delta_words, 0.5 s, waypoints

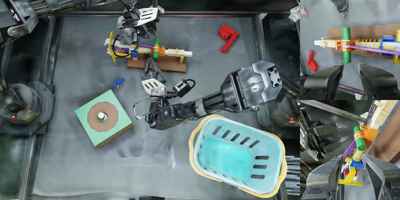R -2 749 389, -5 6 100, 35 94 -4, 30. L -6 742 494, 44 89 -12, -88 45 13, 24. Camera 862, -2 95 32, 100 2 0

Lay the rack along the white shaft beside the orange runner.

R left 1 up 19 near 6 tipnear 4 ccw 11 tipright 7 open 1 L left 63 up 26 away 28 tipaway 4 cw 2 tipleft 7 close 2
